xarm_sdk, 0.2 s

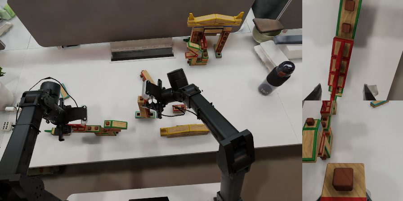R 412 -11 164, 9 85 -53, 99 -11 -1, 31. L 340 301 151, 5 -4 -100, -99 -11 -4, 43. Camera 39 -28 903, 46 -1 -89, -7 -100 -2
right.set_servo_cartesian([411.6, -11.0, 163.6, -179.1, -58.1, 83.2])
right.set_gripper_position(304)
left.set_servo_cartesian([339.8, 301.4, 150.9, -177.5, -2.3, -84.0])
left.set_gripper_position(420)

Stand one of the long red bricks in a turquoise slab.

right.set_servo_cartesian([408.0, -7.6, 159.7, -179.8, -59.8, 85.8])
right.set_gripper_position(186)
left.set_servo_cartesian([339.6, 301.3, 150.9, -177.6, -2.4, -84.1])
left.set_gripper_position(432)
